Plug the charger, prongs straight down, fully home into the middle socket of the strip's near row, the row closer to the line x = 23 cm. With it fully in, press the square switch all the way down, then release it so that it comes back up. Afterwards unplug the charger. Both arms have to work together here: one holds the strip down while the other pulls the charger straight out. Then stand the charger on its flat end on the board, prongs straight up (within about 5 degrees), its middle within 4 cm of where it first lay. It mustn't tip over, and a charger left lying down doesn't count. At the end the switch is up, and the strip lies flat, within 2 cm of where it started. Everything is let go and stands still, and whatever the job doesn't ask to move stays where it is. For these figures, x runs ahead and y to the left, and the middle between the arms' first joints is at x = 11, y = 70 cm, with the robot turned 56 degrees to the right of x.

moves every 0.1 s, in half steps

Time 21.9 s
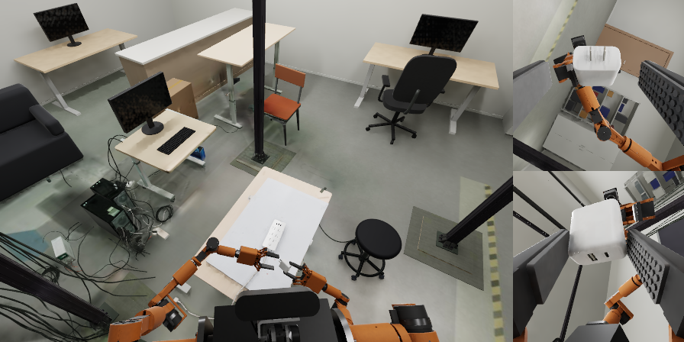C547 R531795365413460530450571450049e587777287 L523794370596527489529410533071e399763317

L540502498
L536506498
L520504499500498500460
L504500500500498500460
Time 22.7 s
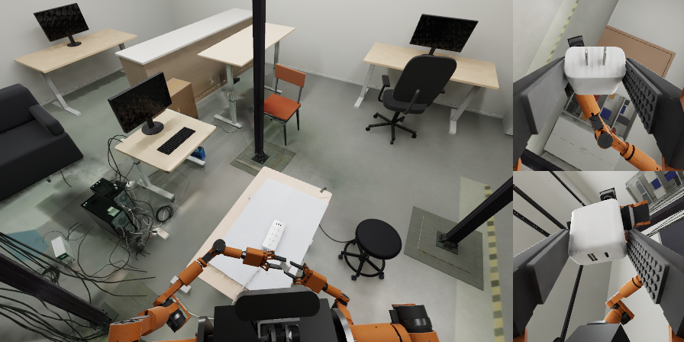C547 R532795366413460530450571450049e587777287 L529795370595528489530410532047e403764318

hold
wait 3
R500500500500500500525
R500500500500500500525
R523510491500500500522 L482498503504500500490
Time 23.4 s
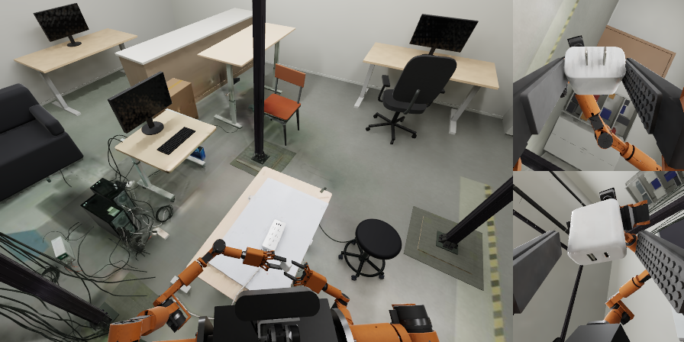C547 R532795365413460530450571450066e588777286 L529795369595528489530410532047e402764317

R543518482500500500509 L462494506506500502490
R564522468 L460528506531496512490
R577524452 L463560508559492521490
R560518461 L466580506570494530490
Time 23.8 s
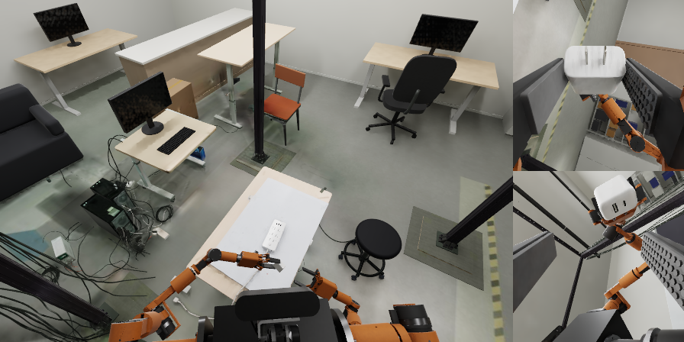C547 R545800357413461529451571450070e596778285 L521802372591540504540408504047e395767310

R540512474 L470588506576498537490
R519506485 L472592504574502542490e517542419
R504500496 L472590504571506548490e546550401
L474590504567508552490
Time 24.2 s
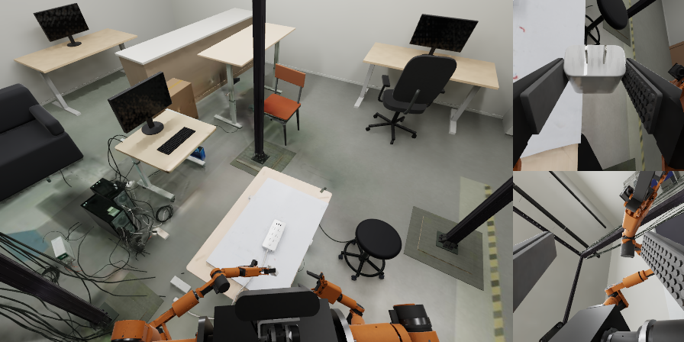C547 R548801355413460529451571450070e599778284 L514823374574560530567439458047e397774294

L472590504563510556490
L474584502555512557490
L476580505549512557490e583522419
L486570501532508540490e570514436
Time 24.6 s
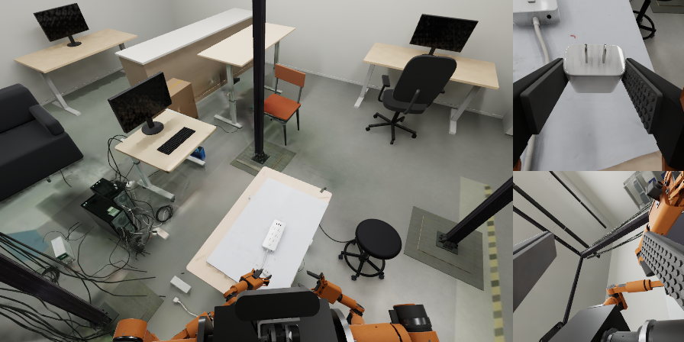C547 R548801355413460529451571450070e599778284 L509841374551570551576491436047e411780278

L496560496513504521490
L496546502508502508490
L500538500502502502490e521500487
L500520500
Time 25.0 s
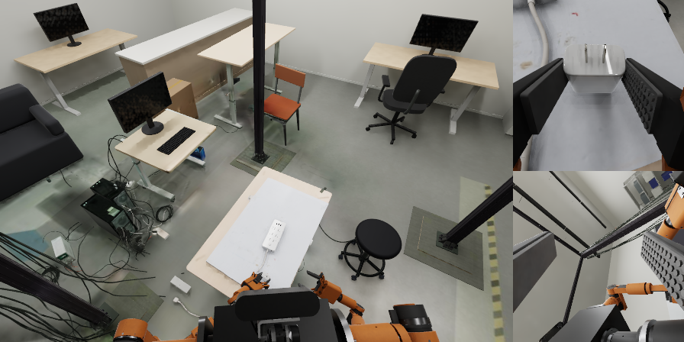C547 R548801355413460529451571450070e599778284 L508851374546571553576500435047e416780274

hold
hold
hold
L500510498502500500490
L498522496
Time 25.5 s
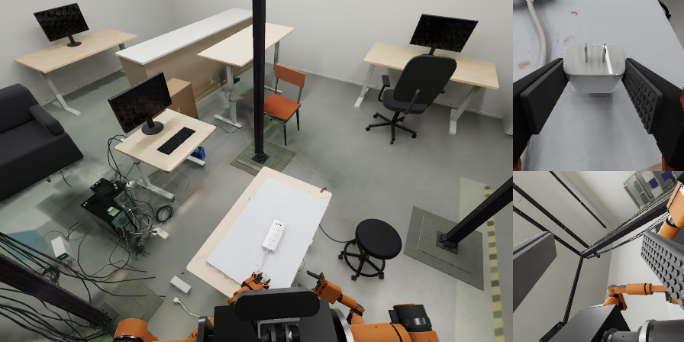C547 R548801355413460529451571450070e599778284 L508852374547571553575500434047e417780273

L496520496
L498514498
L498510498
L498510498
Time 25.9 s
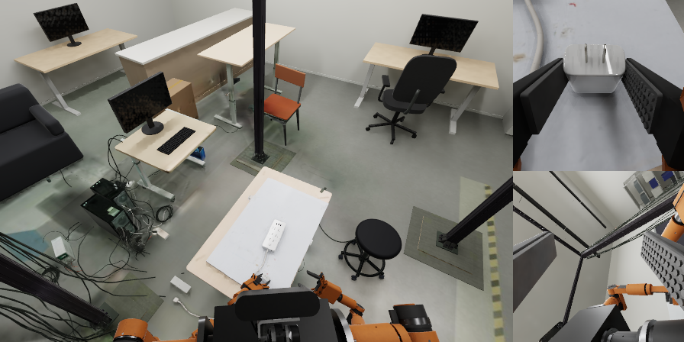C547 R548801355413460529451571450070e599778284 L508854374547570554576500435047e417780273

L498506498
hold
hold
hold
L500502500500498502526
